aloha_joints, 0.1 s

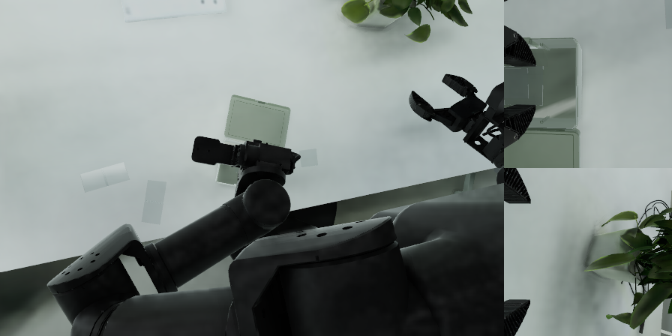R joints 48 -23 -10 -107 -16 1 16, 263 -327 88, 78 22 -59, 27 -96 -1, 105. L joints 4 54 -66 -131 118 -51 69, 137 191 68, 0 -1 -100, 93 -36 1, 46. Camera 134 314 857, -1 -17 -98, -18 -97 17
[0.062, 0.947, -1.158, -2.283, 2.055, -0.887, 1.201, 0.44, 0.834, -0.402, -0.175, -1.874, -0.286, 0.024, 0.274, 1.00]

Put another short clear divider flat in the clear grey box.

[0.064, 0.887, -1.157, -2.161, 2.099, -0.860, 1.123, 0.34, 0.834, -0.402, -0.175, -1.874, -0.286, 0.024, 0.274, 1.00]
